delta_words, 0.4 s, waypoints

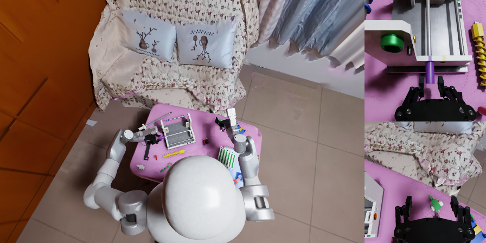R 238 1034 438, -15 57 81, 98 -1 19, 69. L -182 1205 363, 68 71 19, 27 0 -96, 25. Camera 1262, -1 93 37, 100 2 0

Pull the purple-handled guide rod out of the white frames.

L right 7 down 11 away 2 ccw 1 close 1
